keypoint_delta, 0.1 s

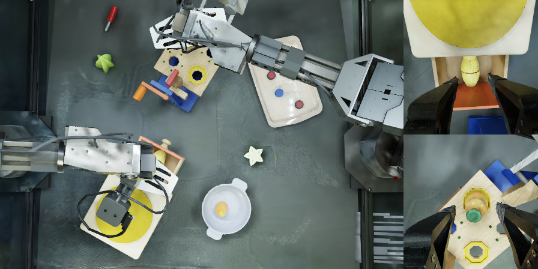R -35 731 275, -12 94 33, 96 3 27, 52. L -124 732 -38, -8 98 -16, -89 0 46, 37. Camera 856, 0 100 6, 100 0 0

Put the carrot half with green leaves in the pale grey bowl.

R498523503501502498510500500 L500500500496500502504500498
